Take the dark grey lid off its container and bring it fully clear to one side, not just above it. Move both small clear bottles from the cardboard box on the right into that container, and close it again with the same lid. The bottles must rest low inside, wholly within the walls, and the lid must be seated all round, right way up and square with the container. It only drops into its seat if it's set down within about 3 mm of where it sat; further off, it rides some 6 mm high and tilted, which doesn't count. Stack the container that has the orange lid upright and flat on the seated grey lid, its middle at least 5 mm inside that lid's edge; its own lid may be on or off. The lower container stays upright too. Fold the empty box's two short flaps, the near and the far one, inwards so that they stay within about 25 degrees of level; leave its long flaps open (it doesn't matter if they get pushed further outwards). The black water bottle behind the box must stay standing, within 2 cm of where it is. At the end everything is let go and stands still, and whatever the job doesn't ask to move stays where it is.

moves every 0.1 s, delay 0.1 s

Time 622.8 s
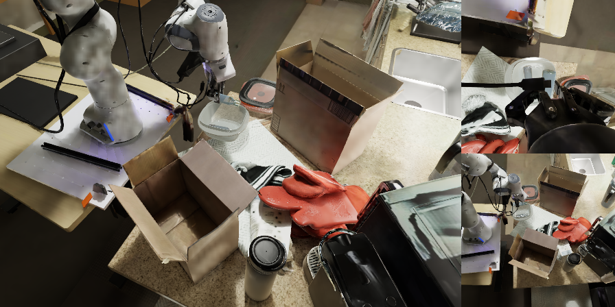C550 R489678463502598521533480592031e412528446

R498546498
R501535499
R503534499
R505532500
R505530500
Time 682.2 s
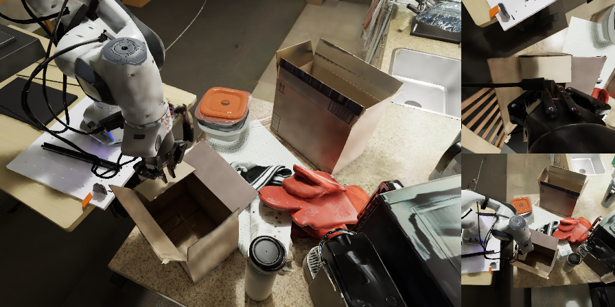C550 R462653358504600499576498565015e381532428

R531472460500499505490
R530478459500499506500
R530479459500500506500
R530479458500500506500
R531480457499500506500
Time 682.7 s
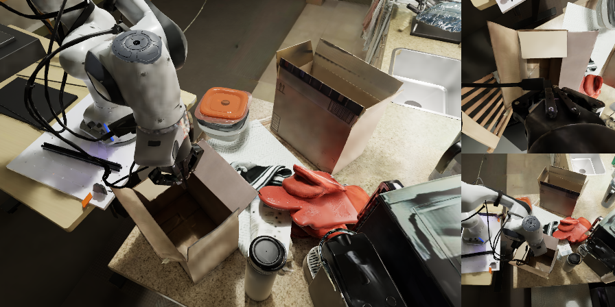C550 R474644345505600501576495565000e395530424

R532482457499499507500
R530485460499499507500
R531489460498499507500
R533492459498499507500
R529494464498499507500
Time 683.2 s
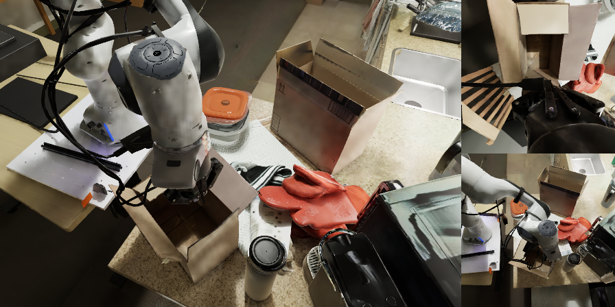C550 R485640332506600501576495565000e418531425

R529499464499499507500
R529502467500499507500
R528504471501499506500
R522509480501498505500
R516513489502498504500
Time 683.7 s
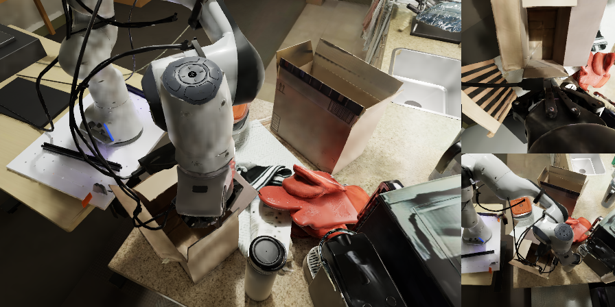C550 R493641319503600498576499564000e439538424

R512514497502499503500
R510508501502499502500
R509504503
R510502503
R510503503
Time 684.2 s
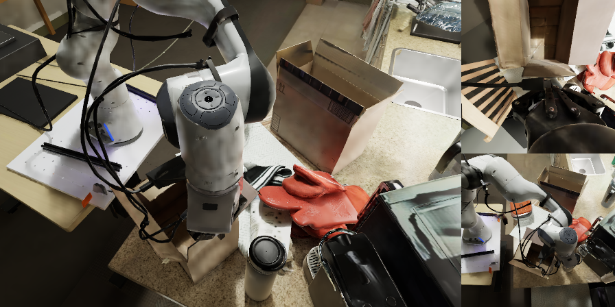C550 R494647317500600499576501565000e446542422

R510505502
R509506502
R509507502
R510505502
R510502503
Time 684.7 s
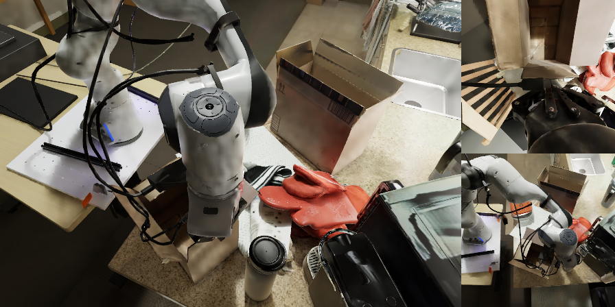C550 R494649317500600500576501565000e447543421

R510500503
R510499503
R509498503
R509498503
R508498502
R506497501
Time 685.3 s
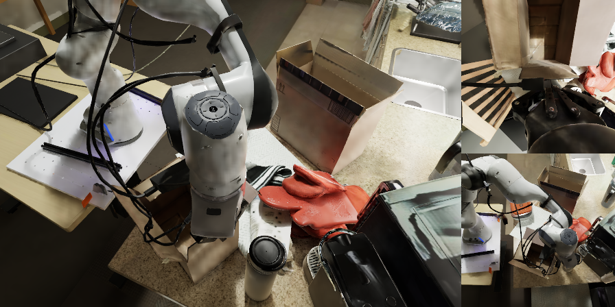C550 R495651318499600500576501565000e448544421

R504496500
R502496499
R500497500
hold
R499499502
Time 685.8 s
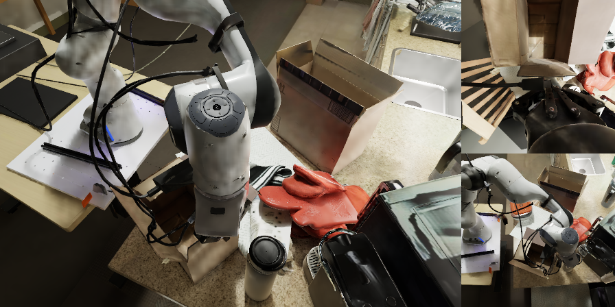C550 R496650317500600499575500566000e448544421

R500500503
R500500503
R499500503
R499499502
R499499502
R498499502
R498499502
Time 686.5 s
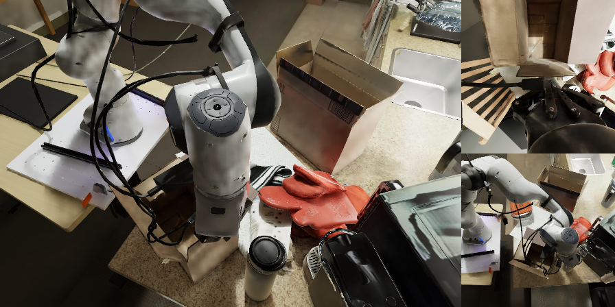C550 R497650318500600499576500565000e448544421

hold
hold
R491502509
R483504517
R477506526
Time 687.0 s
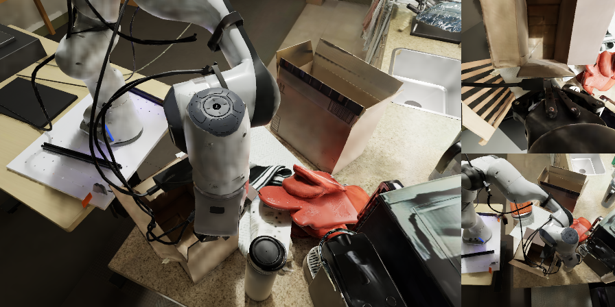C550 R496650319499600500576500565000e446543421

R475506530
R475509531
R476511530
R482510523
R486513518
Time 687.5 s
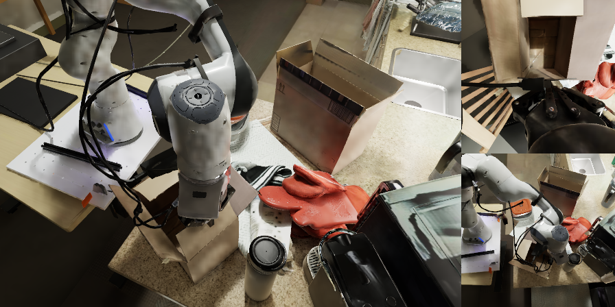C550 R487652328498600501576501565000e438537424

R489514513
R492513509
R494513505
R496513501
R498510499
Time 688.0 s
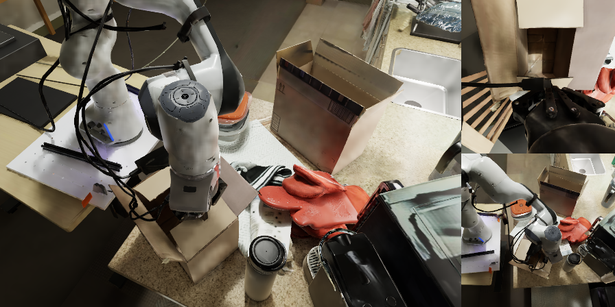C550 R484656333499600502576499566000e434535425

R499510498
R501511497
R501512496
R502514496
R502515494
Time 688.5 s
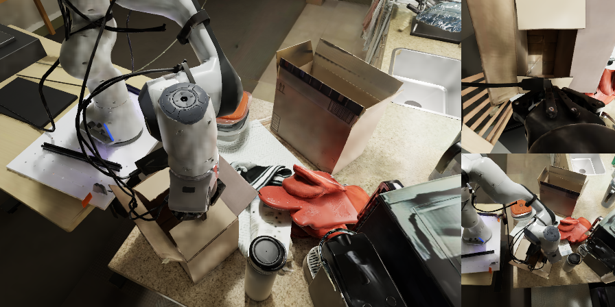C550 R483658334499600502576500565000e434535425

R501515493
R500513492
R499511492
R499509491
R500508491
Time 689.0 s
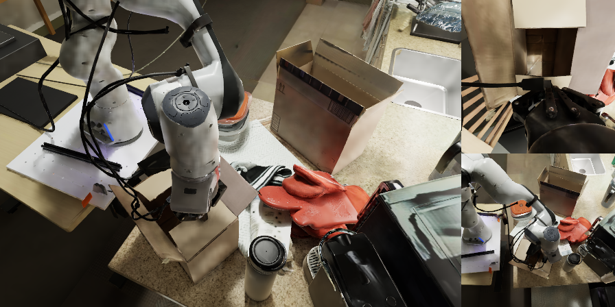C550 R484660334499600502576500565000e435536425

R500508491
R500508492
R499507493
R499505496
R500503497
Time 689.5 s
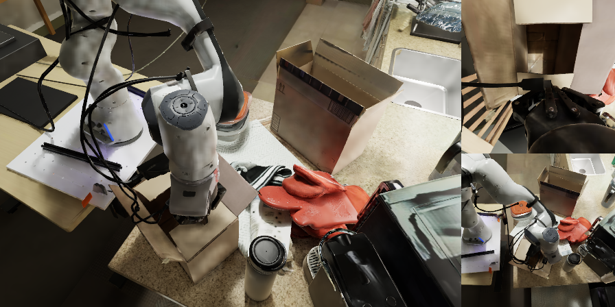C550 R484662333500600500576500565000e437536425

hold
hold
R501498500
R501498500
R501498500
R501498500
R501498500
R501498500
R501498500
R500498501
R500498501
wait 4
R497481504501500500540
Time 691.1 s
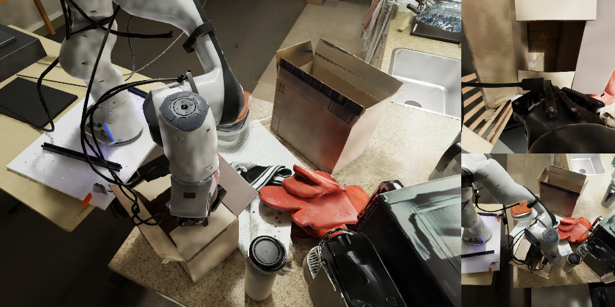C550 R484662332500600499576500565000e437536425

R495463506501500501540
R492447509501500501540
R492437513502501500540
R491435517502502499540
R490435519503502499540
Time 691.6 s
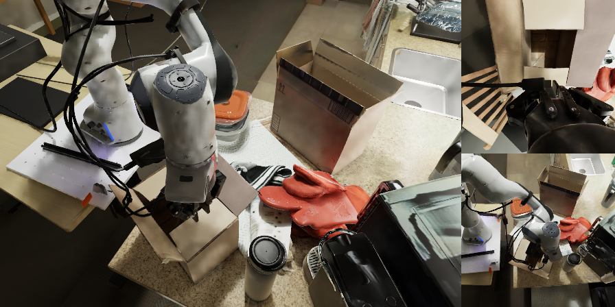C550 R483648331499600497575503567032e426533425

R492455517503502499540
R495474513503501499540
R497492510502501501534
R498501508501501503525
R498506507500501505517
